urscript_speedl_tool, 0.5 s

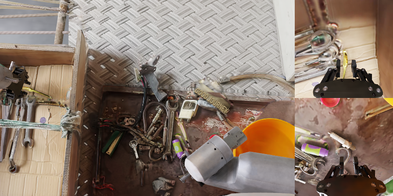R 122 947 94, 0 100 0, 60 0 -80, 20. L -356 926 332, 5 98 17, 28 -18 94, 23. Camera 988, 0 95 31, 100 0 0

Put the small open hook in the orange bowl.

speedl(in_tool([-0.001, 0.002, 0.024, 0.00, 0.00, 0.01]), a=5) # right
rq_move(186) # right
speedl(in_tool([-0.001, -0.001, 0.001, 0.00, 0.00, 0.00]), a=5) # left
rq_move(168) # left
